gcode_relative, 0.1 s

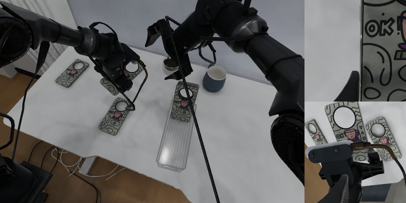R 389 71 327, 10 52 -85, -50 -71 -49, 98. L 388 236 166, 22 23 -95, -30 -91 -30, 80. Camera 19 -41 713, 51 19 -84, 34 -94 0

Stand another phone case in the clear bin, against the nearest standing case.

T1 G91 G1 X-0.9 Y2.2 Z-0.2 A0.2 B0.3 C-0.3 S98.3
T2 G91 G1 X-14.5 Y-9.5 Z20.6 A0.9 B-3.5 C-5.8 S69.1
